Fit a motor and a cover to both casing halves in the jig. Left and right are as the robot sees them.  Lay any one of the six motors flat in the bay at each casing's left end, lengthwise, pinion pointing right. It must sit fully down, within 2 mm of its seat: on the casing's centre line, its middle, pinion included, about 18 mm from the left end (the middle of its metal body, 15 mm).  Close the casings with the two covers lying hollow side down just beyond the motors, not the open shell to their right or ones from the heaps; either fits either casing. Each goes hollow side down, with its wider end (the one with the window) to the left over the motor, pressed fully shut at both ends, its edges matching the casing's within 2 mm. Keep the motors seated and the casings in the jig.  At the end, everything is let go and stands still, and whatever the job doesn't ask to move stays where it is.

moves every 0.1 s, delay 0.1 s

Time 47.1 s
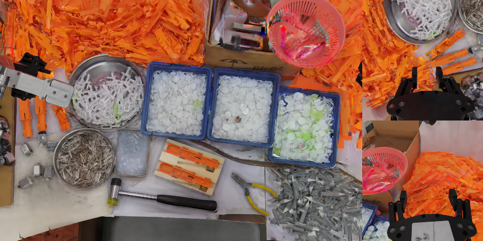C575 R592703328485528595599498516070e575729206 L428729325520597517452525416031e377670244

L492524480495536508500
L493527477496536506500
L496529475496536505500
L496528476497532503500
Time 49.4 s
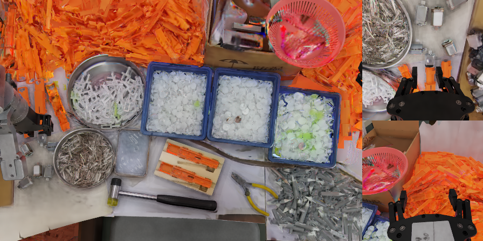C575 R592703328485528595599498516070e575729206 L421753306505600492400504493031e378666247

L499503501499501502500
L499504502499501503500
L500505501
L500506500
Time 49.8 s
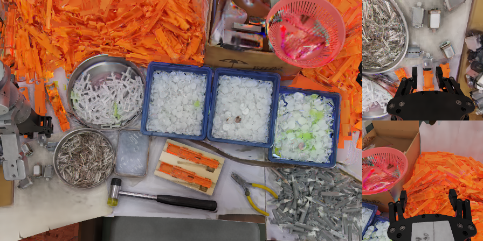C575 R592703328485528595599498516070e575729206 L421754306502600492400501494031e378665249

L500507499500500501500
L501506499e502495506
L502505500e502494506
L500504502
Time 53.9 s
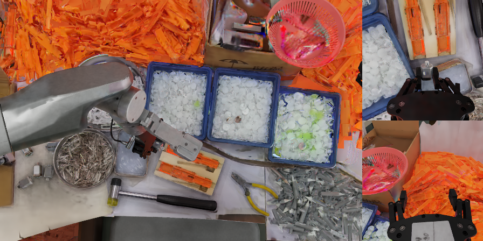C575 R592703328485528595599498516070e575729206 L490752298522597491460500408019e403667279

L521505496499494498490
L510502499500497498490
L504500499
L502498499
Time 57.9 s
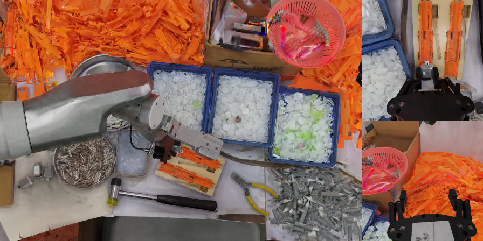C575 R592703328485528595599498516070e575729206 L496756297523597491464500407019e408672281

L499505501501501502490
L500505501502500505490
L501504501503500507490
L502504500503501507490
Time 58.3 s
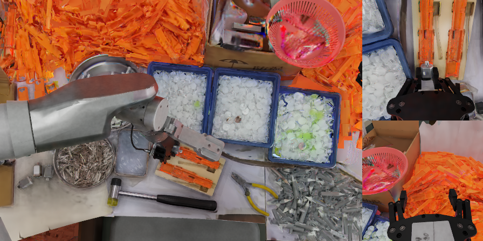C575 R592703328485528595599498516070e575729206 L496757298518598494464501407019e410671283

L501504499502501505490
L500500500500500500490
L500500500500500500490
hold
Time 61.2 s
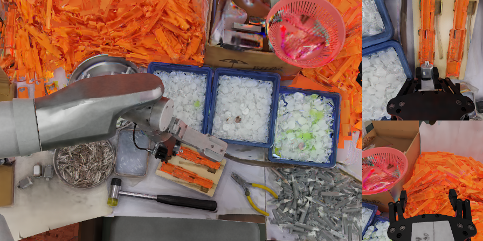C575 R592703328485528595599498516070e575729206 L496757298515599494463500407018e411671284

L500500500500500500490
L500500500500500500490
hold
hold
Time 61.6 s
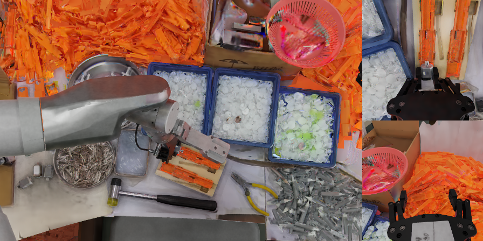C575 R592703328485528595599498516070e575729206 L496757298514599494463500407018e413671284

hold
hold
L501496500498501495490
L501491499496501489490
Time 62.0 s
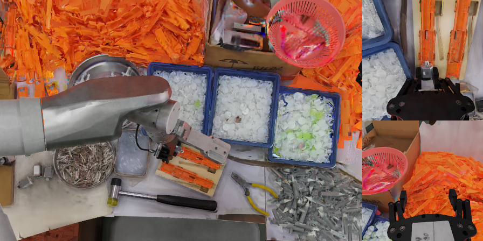C575 R592703328485528595599498516070e575729206 L497757297517598493462500408018e412671284

L498493501497500492490
L498498501
hold
hold
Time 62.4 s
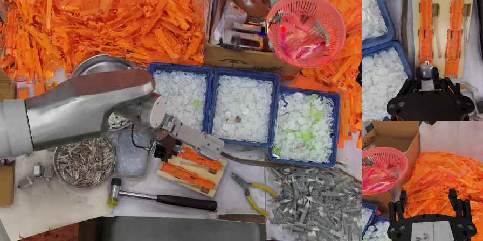C575 R592703328485528595599498516070e575729206 L497755297523597490461500408018e408671282

hold
L500500500505500498490
L501501500509500497490
L500502499509500497490
L500502499508500497490
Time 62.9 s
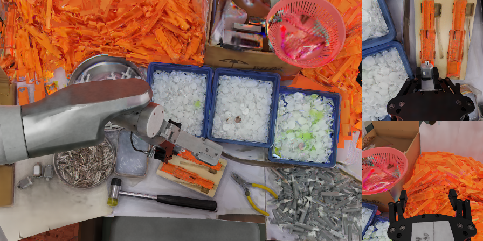C575 R592703328485528595599498516070e575729206 L497755298527596500462511408018e405672280

L498503499505500498490
L498504499
L499504500502500502490
L499504500503499505490
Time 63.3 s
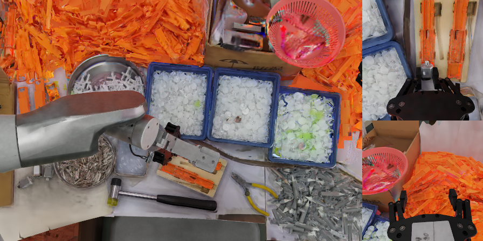C575 R592703328485528595599498516070e575729206 L496757298528596505462516409018e404673279

L502503498503499507490
L503502499503500508490
L503502499502500506490
L502502500502500504490
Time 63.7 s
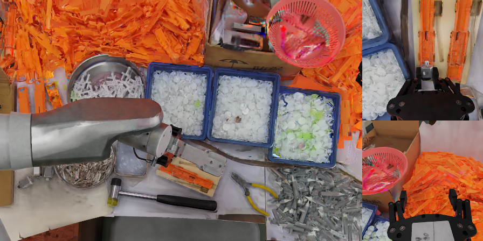C575 R592703328485528595599498516070e575729206 L497758297518598509462516409018e409673282

L501502500
L500500500500500500490
L500500500
hold
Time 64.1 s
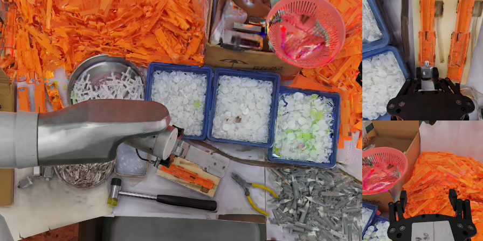C575 R592703328485528595599498516070e575729206 L497758297517598510462516409018e410673283

hold
hold
L500499500500500500514
L500498500500500500509
L500498500500500500506
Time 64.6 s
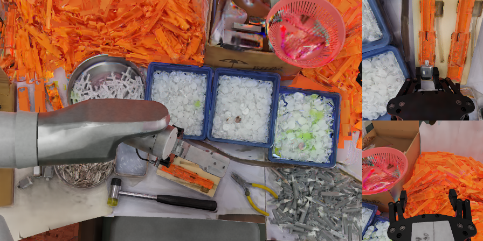C575 R592703328485528595599498516070e575729206 L497757298518598510462516409026e410673283

hold
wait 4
L499496500
L500493500
L495487503501502501500
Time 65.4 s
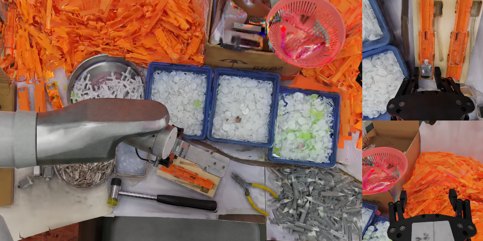C575 R592703328485528595599498516070e575729206 L497756297517598510462516409026e409671282

L490483504501504501500
L474484510502510501500
L461488516503515501500
L442493522503519502500
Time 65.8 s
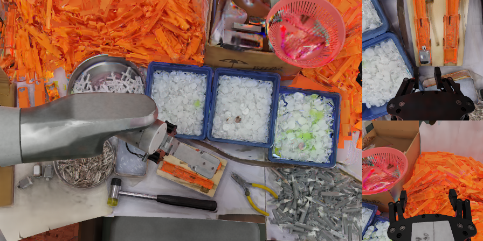C575 R592703328485528595599498516070e575729206 L488750300518598508449516416026e402664278

L433498523503522503500
L426500525504522503500
L426500524504523503500
L425499524504523503500
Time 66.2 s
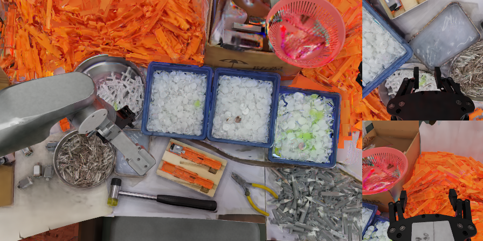C575 R592703328485528595599498516070e575729206 L461750309518598507421518442026e388657265

L426499525504523502500
L427502525504523501500e485507473
L427504524504522501500e490510480
L438508519503518500500
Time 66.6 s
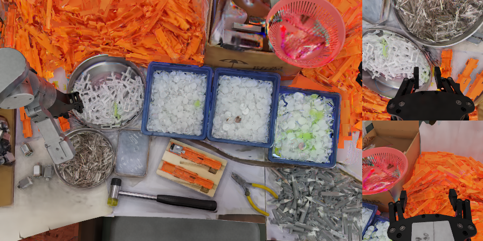C575 R592703328485528595599498516070e575729206 L433750320518598506405519476026e381657255

L448510516502515500500
L466509511501510500500
L479507507500506500500
L492503503500503500500
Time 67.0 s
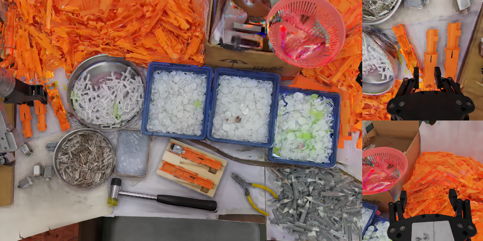C575 R592703328485528595599498516070e575729206 L418753325519598505402519492026e380659253

L498501502
hold
hold
L501503500
L501505500501501499500
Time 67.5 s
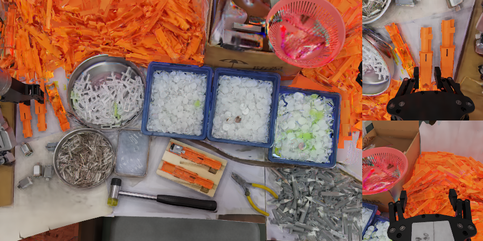C575 R592703328485528595599498516070e575729206 L417754325519598505402519493026e380659253

L501506499
L501505499
L500505500
L501505500
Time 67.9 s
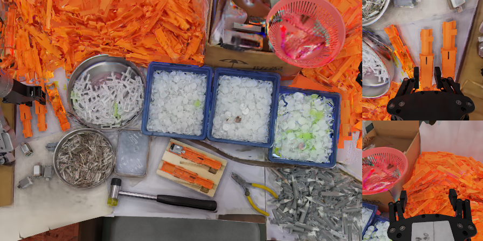C575 R592703328485528595599498516070e575729206 L417756325520598505402520494026e380660253

L501504500
L501503500
L501503500
L501503500e502495505
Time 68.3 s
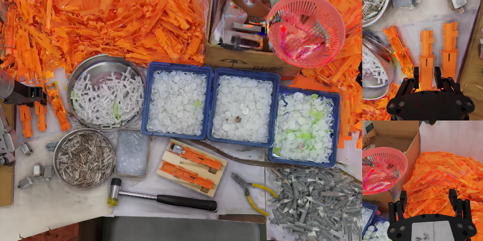C575 R592703328485528595599498516070e575729206 L417757325520598506402520494026e381660254

L500503500e502495505
L499502501
L500502502
L501503501
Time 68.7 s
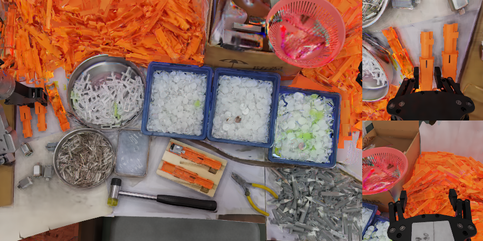C575 R592703328485528595599498516070e575729206 L417758325520598506402520494026e381659255

L501504500
L500504500
L500504500
L500503500500500500485
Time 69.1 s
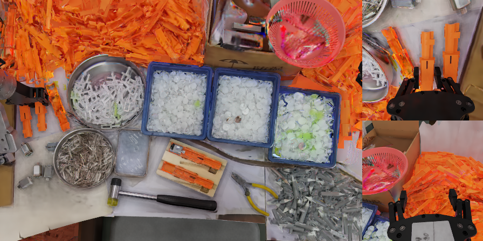C575 R592703328485528595599498516070e575729206 L418759325520598506402520494026e381659255

L500502499500500500485
L500501500500500500490
L500501500499500500493
L500501499499500501493
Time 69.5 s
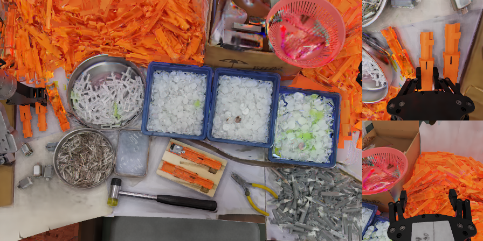C575 R592703328485528595599498516070e575729206 L418759325520598506402521494018e381659255

L500501499500501501493
L500501499500501500504
L500500500
hold
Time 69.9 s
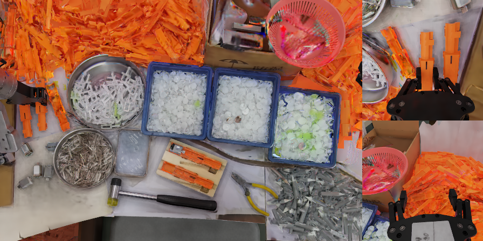C575 R592703328485528595599498516070e575729206 L418759326520598506402520494018e381659255

hold
hold
hold
L500494500
L500488500
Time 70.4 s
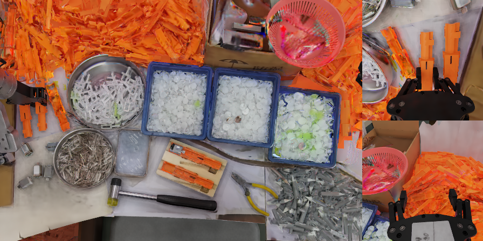C575 R592703328485528595599498516070e575729206 L418759325519598505402520494018e381659255

L506479500501498500500
L510473499501496501500
L525476495501492501500
L537481490500488502500
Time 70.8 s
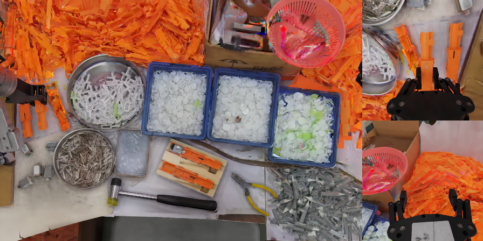C575 R592703328485528595599498516070e575729206 L422750324517598506403518486018e381657254

L552490483498484502500
L562495481497481503500
L568499477496481503500
L569499477496481502500
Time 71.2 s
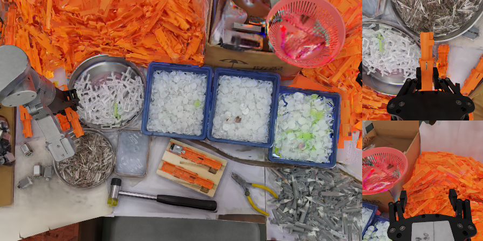C575 R592703328485528595599498516070e575729206 L444748316511599506410513457018e385655260

L569499477496481502500
L569499478496481502500
L570499478496481501500e539510542
L570499477496481500500
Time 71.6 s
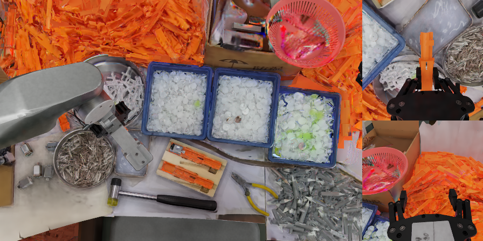C575 R592703328485528595599498516070e575729206 L471748306506600503429507430018e398657275

L570502477495481499500
L569505479495480499500
L559509483496482499500
L551511484497486498500
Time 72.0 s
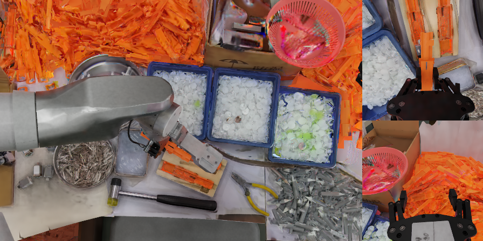C575 R592703328485528595599498516070e575729206 L497750297506600498452501412018e416664286

L534510490498491498500e528515509
L522508493498495499490e519508505
L508503500500497500490
L504500500500499500504
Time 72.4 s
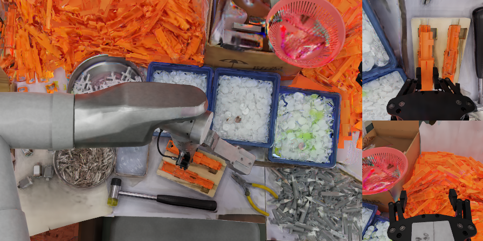C575 R592703328485528595599498516070e575729206 L506754293507600496461499408018e425669289

L502499501
hold
hold
hold
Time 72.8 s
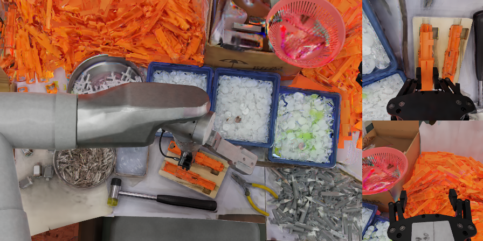C575 R592703328485528595599498516070e575729206 L506754293507600496461499408018e426670290

L504500500501501499500
L507501499
L506501499501502499500
L503502500
L501503501
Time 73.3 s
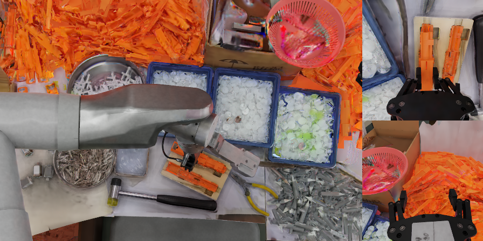C575 R592703328485528595599498516070e575729206 L508754293508600497459500409018e427670290

L500504501
L500504500e503496501
L500504500e503495502
L499504501
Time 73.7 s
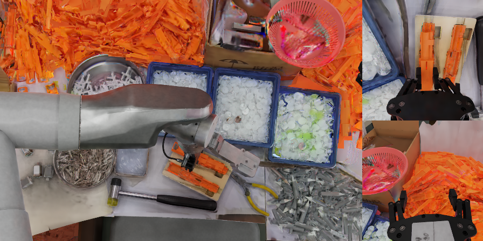C575 R592703328485528595599498516070e575729206 L508755293509600497459501409018e427670290

L499504500
L499505500500500501490
L499505499
L499506499499500501504
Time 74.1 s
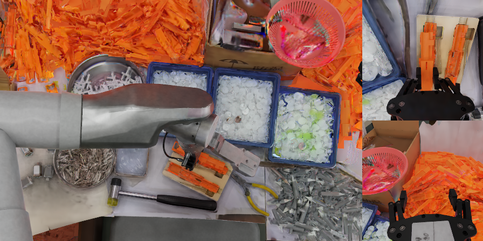C575 R592703328485528595599498516070e575729206 L509755293508600497460501409018e428669290

L498507498
L500500500500500500500
hold
hold
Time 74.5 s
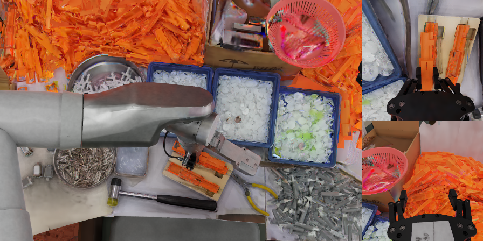C575 R592703328485528595599498516070e575729206 L509755294508600497459501409018e428669290

hold
L502500497500502500500
L505500494499504500500
L506499493499504500500
L506499494499504500500
L505500494499503500500
L505500494
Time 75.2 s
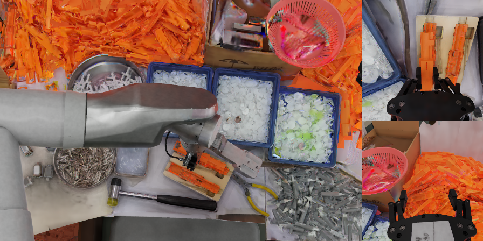C575 R592703328485528595599498516070e575729206 L509755293507600497457500410018e429668291

L505501493
L505502493
L505503494
L505504494e504496502
L505505493e505495502
L500500500500500500500
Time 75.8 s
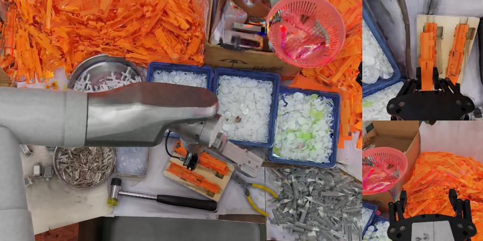C575 R592703328485528595599498516070e575729206 L509755293507600497458500409018e430667291

hold
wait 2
L504500497500502500500
L506499494499503499500
L508499493499504499500
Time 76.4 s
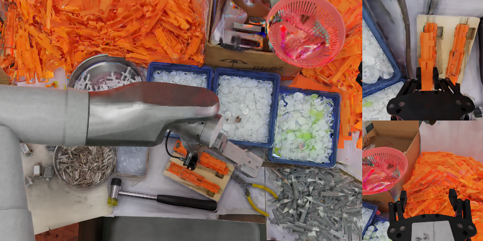C575 R592703328485528595599498516070e575729206 L509755294506600498457501410018e430666291

L508499492499503499500
L508499492499503498500
L507499492498503498500
L507500492498503498500e504497501
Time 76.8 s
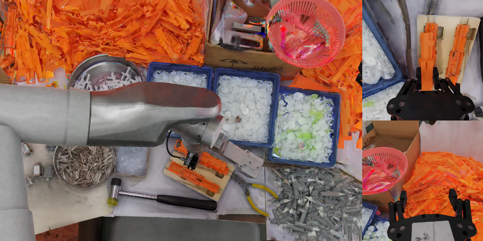C575 R592703328485528595599498516070e575729206 L510755294506600498457501410018e431666291

L507502491498503498500
L507502491498502499500
L507503491498502499500
L500500500500500500500
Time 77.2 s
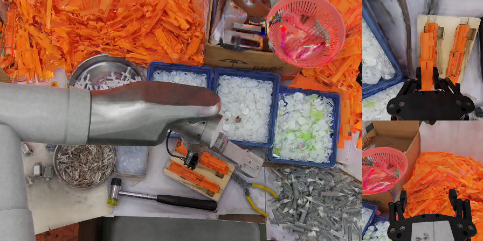C575 R592703328485528595599498516070e575729206 L510755294506600498457501410018e431665291

hold
hold
hold
L500499499499500499500
L500497499498500498500
